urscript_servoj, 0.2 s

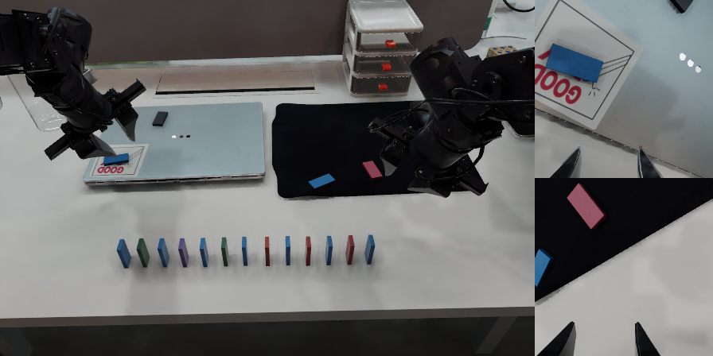R joints 18 89 61 -33 1 53, 355 -179 89, 44 14 -89, -48 -80 -36, 36. L joints -3 109 87 -41 8 -38, 464 257 99, 41 -15 -90, 48 -81 35, 36. Camera -100 35 520, 74 -2 -68, -5 -100 -3
servoj([0.3208, 1.5527, 1.0613, -0.5783, 0.0219, 0.9263]) # right
rq_move(148) # right
servoj([-0.0509, 1.9018, 1.5214, -0.7229, 0.1338, -0.6674]) # left
rq_move(150) # left

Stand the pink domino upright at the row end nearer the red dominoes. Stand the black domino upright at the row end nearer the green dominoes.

servoj([0.3295, 1.5693, 1.0143, -0.4189, 0.0917, 0.7461]) # right
rq_move(146) # right
servoj([-0.0723, 1.9307, 1.5228, -0.5642, 0.0748, -0.5309]) # left
rq_move(145) # left
